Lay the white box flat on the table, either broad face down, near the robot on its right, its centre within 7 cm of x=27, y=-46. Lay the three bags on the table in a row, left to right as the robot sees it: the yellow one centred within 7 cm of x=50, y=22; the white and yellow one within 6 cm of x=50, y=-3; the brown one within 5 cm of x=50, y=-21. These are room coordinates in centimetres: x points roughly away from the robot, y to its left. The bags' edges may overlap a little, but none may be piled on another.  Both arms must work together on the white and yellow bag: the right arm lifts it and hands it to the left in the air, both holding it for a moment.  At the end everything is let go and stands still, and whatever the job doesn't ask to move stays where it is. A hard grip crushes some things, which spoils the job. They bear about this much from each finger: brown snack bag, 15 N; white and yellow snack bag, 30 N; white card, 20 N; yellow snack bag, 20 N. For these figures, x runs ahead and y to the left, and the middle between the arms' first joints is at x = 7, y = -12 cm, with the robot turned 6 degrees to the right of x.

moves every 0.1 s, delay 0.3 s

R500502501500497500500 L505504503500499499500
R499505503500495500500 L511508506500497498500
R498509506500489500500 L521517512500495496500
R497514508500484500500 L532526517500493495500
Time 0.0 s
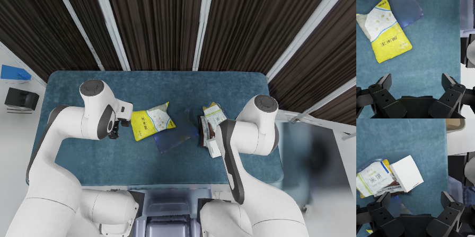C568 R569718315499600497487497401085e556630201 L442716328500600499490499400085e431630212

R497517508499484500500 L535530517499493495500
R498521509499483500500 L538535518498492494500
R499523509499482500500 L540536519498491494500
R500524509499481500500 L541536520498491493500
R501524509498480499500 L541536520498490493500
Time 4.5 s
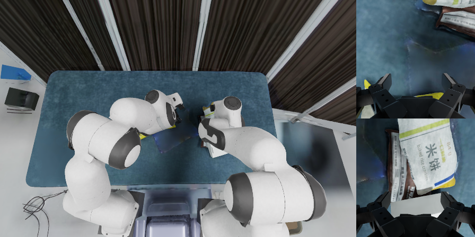C568 R560765342500600501599499515085e560624255 L507778370534593516542500409085e454639293

R498507503
R499507503
R499507503
R499507503
R499507503
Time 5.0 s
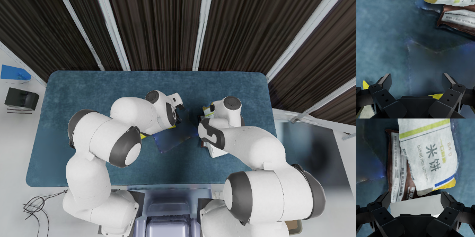C568 R560765342500600501599499515085e560624256 L507779371534593515542500409085e454640294

R499507503
R499507503
R500505502
R500503501
hold
hold
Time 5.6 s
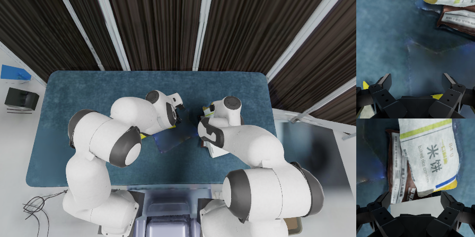C568 R560766343500600500599500515085e559625257 L507779371534593516542500409085e454640294

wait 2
R499504500 L500503500
R499509500 L500507500
R499519498 L498515500
R500528497500499500500 L496522499
R503526488 L489521499
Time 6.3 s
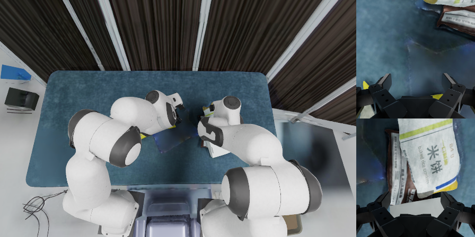C568 R560767343500600500599500515085e559625259 L507779371534593516542500409085e454640295

R505522480 L483516498
R507514470 L474507497
R509506463 L467500496
R510505463 L458496491
R510504464 L451496486
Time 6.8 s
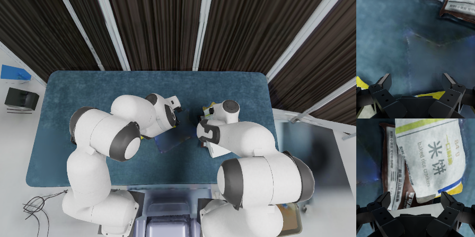C568 R561775341500600500599500516085e557627264 L504785370534593516542500409085e452642298

R506500471 L458495484
R504501474 L456493482
R503502476 L455493480
R503502478 L459493479
R504503476 L455493478
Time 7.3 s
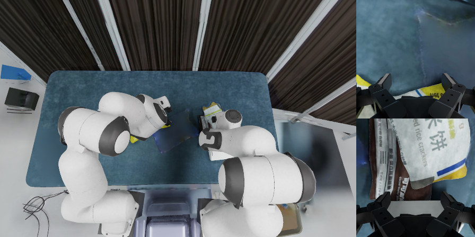C568 R565780332501600499599500516085e558627264 L491786370535592516543500410085e444642300

R504505475 L452494477
R504504477 L457494478
R505503473 L455494478
R506501470 L453494477
R505500472 L458494478
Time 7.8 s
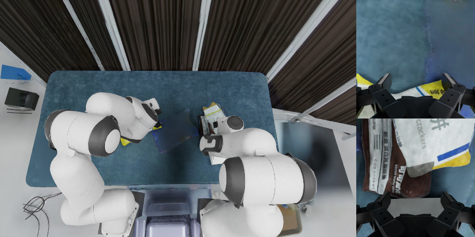C568 R567783326500600500599500516085e559627264 L476786367534592517543501410085e437639297

R506497469 L456494477
R506495468 L454494477
R505492471 L459494478
R503490474 L455494477
R501489478 L453494477
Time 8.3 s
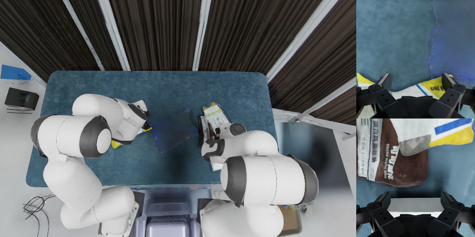C568 R570786319501600499599499516085e560627264 L461786364534592517543501410085e432637294

R499489482 L458494478
R497480488502499498500 L456495477
R495471494502499496500 L455495477
R494472495502501497500 L466495479
R492463500501502494500 L473495480
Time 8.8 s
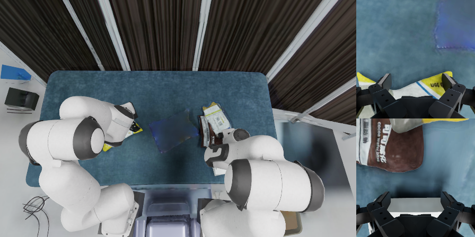C568 R573785313501600499599499516085e562626260 L446786361534592517543501410085e427635291

R490457505501502491500 L479495481
R489456508501502489500 L483495481498502501500
R489457517501503486492 L488493482498502501500
R489461524501503483492 L492491483498503501500
R489465529501503481492 L495489484498503501500
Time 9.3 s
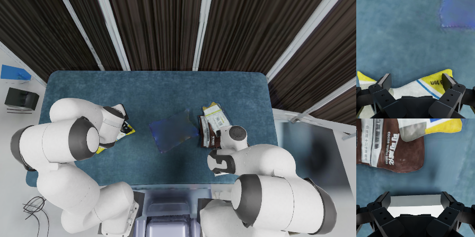C568 R570777315507600500599494515085e564623250 L435786358534592518544502410085e424634288

R488470534501503480493 L499481484497503500500
R488475537501503479493 L501474485497504499500
R488479539501503479495 L503467486497503499500
R493488530500503483500 L502470486497501500500
R492495533500503483500 L497464484496503498500
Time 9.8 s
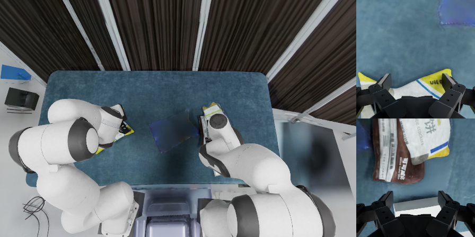C568 R562764326525597501596475512070e560622244 L434784358535592518542502409085e425633286

R492499536500503482500 L493460481495505496500
R489500542500503480500 L489454481494507494500
R491500536501503483500 L488461482494504496500
R489501539501503483495 L485459483494505495495
R490500541502503481495 L485458484494506494495
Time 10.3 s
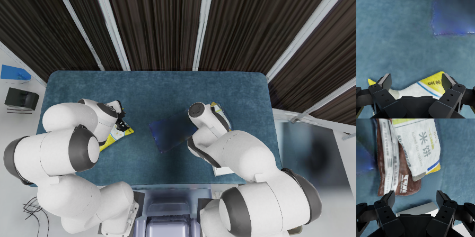C568 R556760336540592501591460510071e556624251 L435774358541590516536500407085e427629279

R490498546502503479495 L483454484493508492500
R492498540503502482500 L484462486494507495500
R490498543503502482500 L483461486494507495500
R490497545503503481500 L483460484493509494500
R488495549504503480500 L482456483493511493500
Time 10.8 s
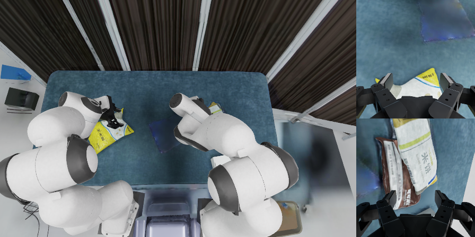C568 R548760348555584499584446508066e550629267 L430760356551586510528495404080e428626270

R491495543504503483500 L483464484494509495500
R489496545505502482495 L482464484494509495500
R491496544505502481495 L483466483494509495500
R492494544505503481500 L484466482494510495500
R492494542505503483500 L484470483494509496500
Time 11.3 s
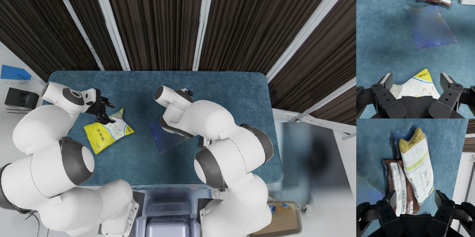C568 R541761360567574497574433506065e542638281 L425746356560580503518490402080e427625267

R495497537506502482500 L486477484494507498495
R500498533506502482500 L488484484494506499495
R503499528506502483500 L490489484494506500495
R503497524506502485500 L491493484494505500500
R504495523506501486500 L491495484494505500500
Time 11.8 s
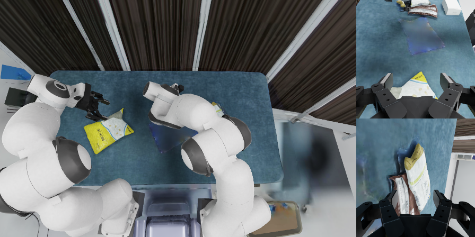C568 R535763370578562496562422505061e534650292 L421734355567574497509488401077e426625266

R505491520506501488500 L491497485494504501500
R506491518507501489500 L491500485494504502500
R507492515507501489500 L492501486494503502500
R508493514507501488500 L493502485494503502500
R508491513506500489500 L493503485494503502500
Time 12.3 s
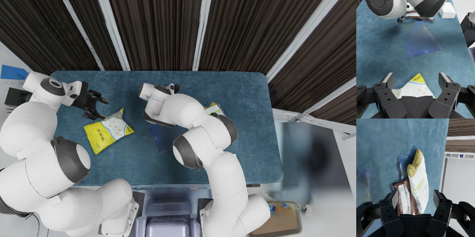C568 R533767374585553494553415504061e528660297 L421731355569573495505488401075e425625266

R508490513506500491500 L493503485494503502500
R507487513506500493500 L493503485494503502500
R508485513507500494500 L493503485494503502500
R508483513507499494500 L493502485494503502500
R508483512506499494500 L494502489495502502500
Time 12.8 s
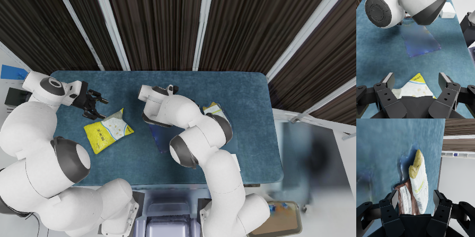C568 R533770374587548494548413503061e525664299 L420731355569573495505488401075e425625266

R508484511506499494500 L496501494496500501500
R508484511506499494500 L498501496496500501500
R508484511506499494500 L499501496497500501500
R508484511506499494500 L499500496497500501500
R508484511506499494500 L499500496497500502500
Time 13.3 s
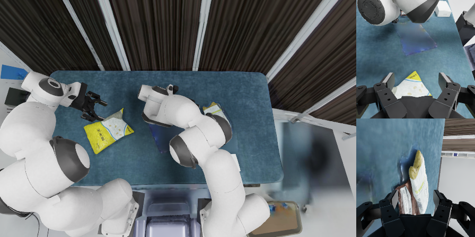C568 R533770375587548494548413503061e525665299 L419731352568573491503485401075e425625266

R506486509505500495500 L499500496497500502500
R504491506504500497500 L499500496497500502500
R502495503 L499500496497500502500
R501498501 L499500496497500501500
R501498500 L500500497497499501500
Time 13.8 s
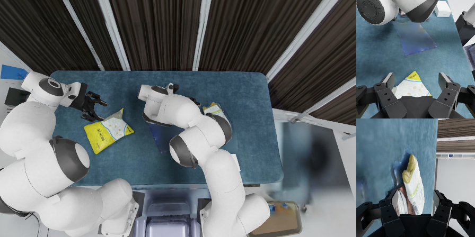C568 R534767377589544496545410500061e525665299 L419731352568573491503485401075e425625266

hold
hold
hold
R502502500
R503506499
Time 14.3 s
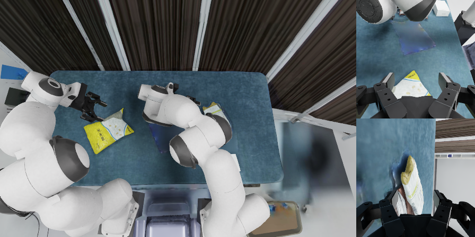C568 R535766378590544497544410498061e525665299 L419731351568573490502484401075e425625266

R506516499
R510525498
R515529498499499500500
R520531499
R524525500
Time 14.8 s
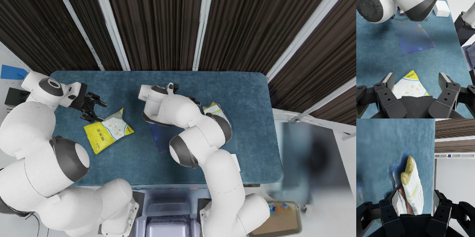C568 R535767377590543497543410498061e525665300 L419732351568573489503482402075e425625266

R527519500
R528513499501499503500
R528510498501499503500
R528507497501499503500
R528505496500499503500
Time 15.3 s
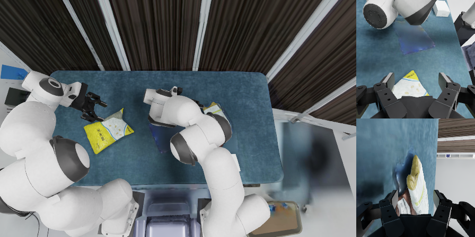C568 R542775377591541497541409499061e526669302 L419732351567573489503482402075e425625266

R527503495500498503500
R526501494500498503500
R519499494501499503500
R514498494501499504500
R511498495501499504500
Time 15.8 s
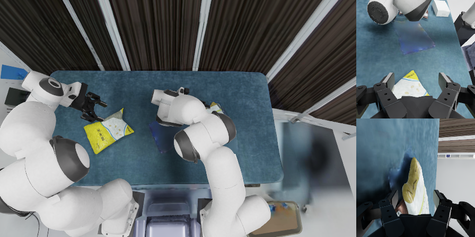C568 R551778378591541497541409499061e529668303 L419732351567573489503482402075e425625266

R508498495501498503500
R506498495500498503500
R504497495500499502495
R503496496500499501495
R502493496500499499488
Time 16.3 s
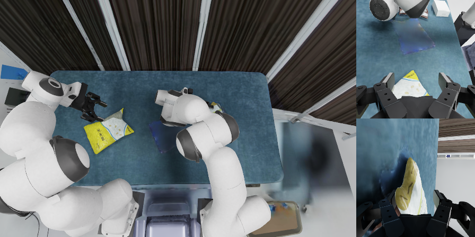C568 R556778378591541497541409499061e531667303 L419732351567573489503482402075e425625266

R501491496500499498492
R500488496500499496485
R499487496500499495492
R498487497500499494485
R498487498500500494493
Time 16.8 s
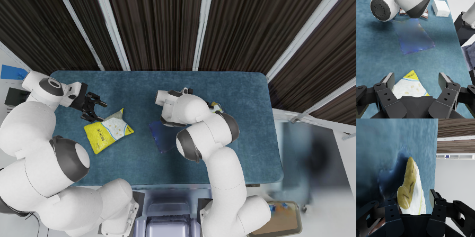C568 R556778378592540497540408499048e531667303 L419732351567573489503482402075e425625266

R499490499500500495491
R500492501500500497500
R501496502
R502498502
R503498502
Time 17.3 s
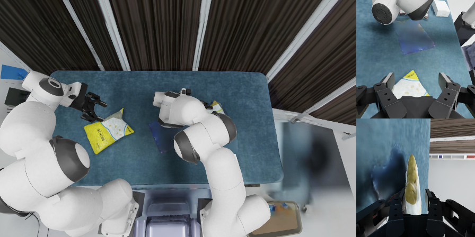C568 R555774376594534498534406499030e529667302 L419732351567573489503482402075e425625266

R502499501
R502499501
R502499501
R502499501
R502499501
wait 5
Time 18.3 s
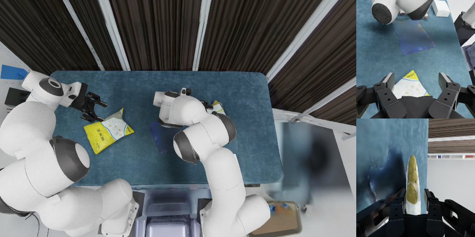C568 R555773377594533497533406499030e529667302 L419732351567573489503482402075e425625266

R499500500500500500487
R500500500500500500487
R500500500500500500488
hold
hold
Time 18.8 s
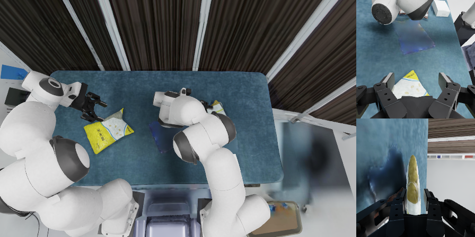C568 R555773377594533498533406499023e529667302 L419732351567573489503482402075e425625266

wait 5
R500494500500501500500
R500488500501502501500
R500473500503505503500
R499460498504508504500
R499460496503508505500
R495456491504512508500
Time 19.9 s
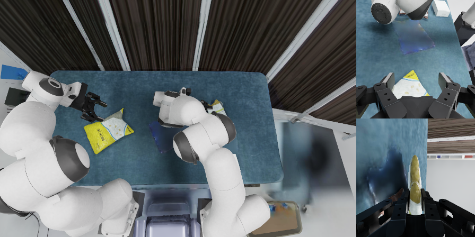C568 R555772377594533498533405498017e529666302 L419732351567573489503482402075e425625266

R492456487505515510500
R493467486503513509500
R488471485505515511500
R482475482507518513500
R477474480509522514500
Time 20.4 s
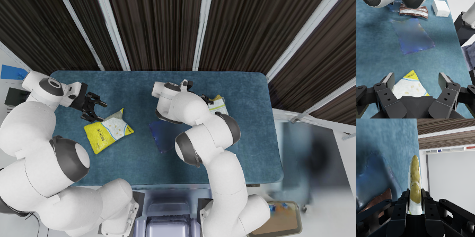C568 R554758379593536492535407488017e530660299 L419732351567573489503482402075e425625266

R473472480511524515500
R471470481511524515500
R470470481512524516500
R469470481512524516500
R469471480512525516500
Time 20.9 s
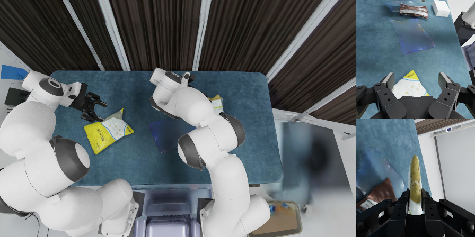C568 R548748375585549478542414471017e532655296 L419732351567573489503482402075e425625266

R469472480511525515500
R469474480511525515500
R469480481511524515500
R468486481511524515500
R468491481512524515500
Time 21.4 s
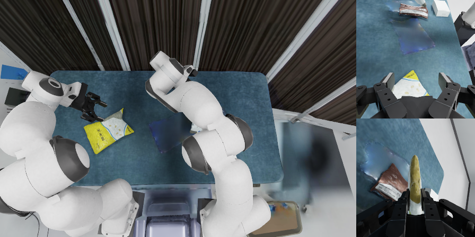C568 R538738370567566466544427447017e536649292 L419732351567573489503482402075e425625266

R468495482512524516500
R468498481513524516500
R469498479513524516500
R469497478513524515500 L508499500
R469496476513524515500 L515499501
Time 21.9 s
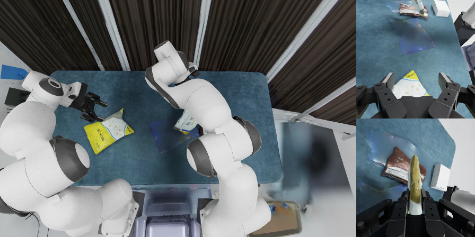C568 R528734366546579460536442427017e539644288 L419731351567573489503482402075e425625266

R471495477512522514500 L530498501
R473494477511521514500 L543498502
R477494479510519512500 L549498502
R479495480509517512500 L553498504500497500500
R480495482508516511500 L554498504500496500500
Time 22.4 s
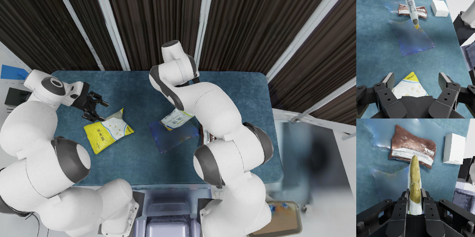C568 R518735362523590464522459412017e543637281 L422731351567573488501482402075e426625266

R480495482508516511500 L554498504501495500500
R484495485506513509500 L541499503501495499500
R487495486505511508500 L540500503500495499500
R489495488504510507500 L542499503500495499500
R490495489504509507500 L548499504500494499500
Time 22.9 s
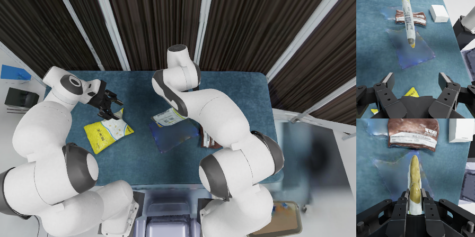C568 R511735359508595470511469405017e546632273 L440730353566574486499482402075e431624263

R491495490503508506500 L540499504500495499500
R493494491503506505500 L542501503500495500500
R494494491502505505500 L543503502500495499500
R494494492502505505500 L544505502500494499500
R494495492502505505500 L545513500500495499500
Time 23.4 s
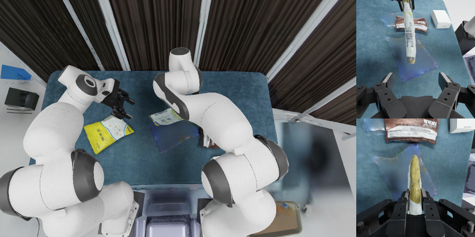C568 R509735357503596473506472404017e547630270 L454729354566574486499483402075e434623261

R494495493502505505500 L544521498499495499500
R494495492501505504500 L534520498499495499500
R494494492501505504500 L530524497499495499500
R494494492501504504500 L526525499499495498500
R494494492501504504500 L525526500498495498500
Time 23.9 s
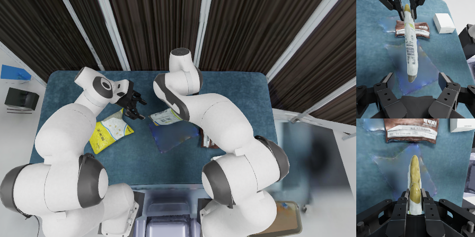C568 R509735357502596473505473404017e547630270 L468732354566574487499484401075e437623260

R494494493501504504500 L521522502498495498500
R495494493501504504500 L519521503498496498491
R495494493501504504500 L518519504499496497491
R495494493501504504500 L517518504499496497492
R495494493501504504500 L516517504499496497500
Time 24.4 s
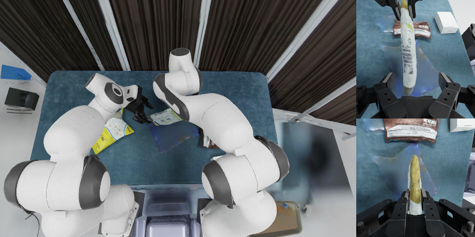C568 R509735357502596473505473404017e547630270 L475739352565575487500484401074e438623261

R495494493501504504500 L515516504499497497500
R496494493502504504500 L514515504499497497500
R498496494502503503500 L514515504499497497500
R499498496 L514515504500497497500
R499500498 L513514504500497498500
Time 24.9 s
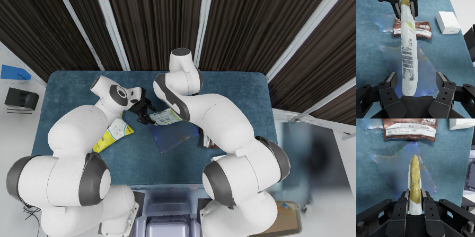C568 R508734356500596473504473404017e548630269 L479742351565575488501483401066e438624264

R498501499 L511512504500497498500
R498501500 L509510504500497497500
R498501500 L508509504500497497500
R498501501 L507509504500497497500
R498501501 L507509504500497497500
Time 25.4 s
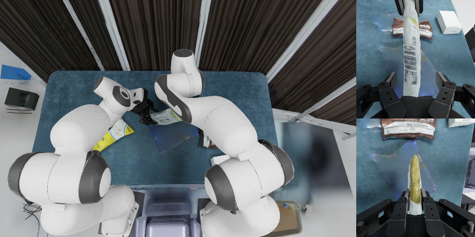C568 R508733355498597474503474403017e549629267 L481744351565575488501483402066e438624265

L507508504500497497500
L507508504500497497500
L507508504500498497500
L507508504500498497500
L507508504500498497500
L507508504500498497500
L507508504500498497500
L506508504
L504507503
L502504502
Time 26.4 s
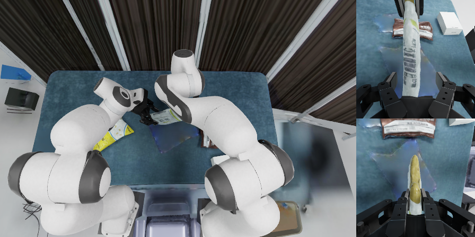C568 R508733355497597475502475403017e549629267 L481745352566574488502483402066e438624265

L501500503
L500498503
L500497503
L500497503
L500497503
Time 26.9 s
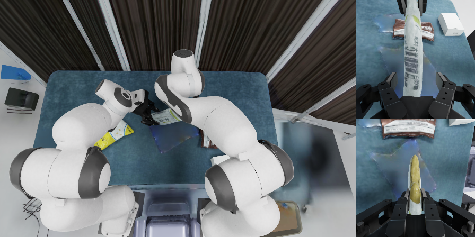C568 R508733355497597475502475403017e549629267 L483747352567573488502482402066e437625268

L500497503
L500497503
L500498502
L501498501
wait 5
L499500502500501500480
L499501503499502500480
L499501503499502500460
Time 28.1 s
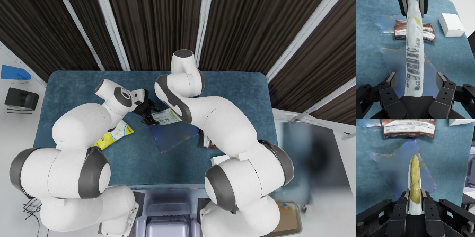C568 R508733355497597475502475403017e549629267 L483747352567573489503483402066e437625268

L499502502499502500474
L499503500499502500479
L499504499498502500494
L499504499
L499504499
